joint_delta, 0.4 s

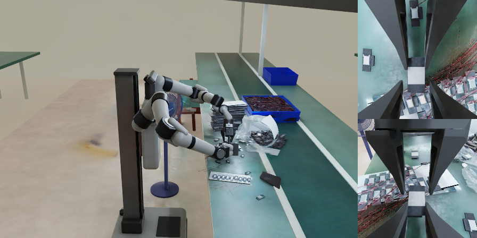R joints -51 71 -66 -100 57 -20 -58, 463 -122 58, 7 95 -30, 100 -7 0, 20. L joints -65 22 -57 -109 12 65 -63, 466 -86 64, -3 -36 -93, -100 7 0, 33. Torso joints 440. Base. Camera 248 -1806 834, -3 94 -34, 100 3 0

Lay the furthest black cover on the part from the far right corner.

R500505500512493498483492 L471557520470519490462501 B500500500
